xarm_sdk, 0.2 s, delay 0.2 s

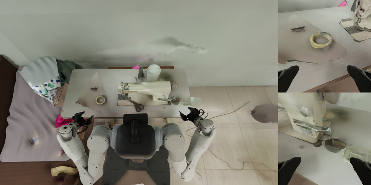R 260 -391 130, 75 35 -57, 42 -91 -1, 82. L 252 400 119, 75 -32 -58, -38 -92 3, 82. Camera -167 -18 1246, 48 -1 -88, -2 -100 -1
right.set_servo_cartesian([259.5, -391.2, 129.7, -179.4, -55.5, 24.3])
right.set_gripper_position(850)
left.set_servo_cartesian([252.1, 399.6, 118.7, 177.2, -54.3, -20.1])
left.set_gripper_position(850)

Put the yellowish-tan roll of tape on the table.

left.set_servo_cartesian([295.0, 374.9, 102.3, 175.3, -54.8, -23.3])
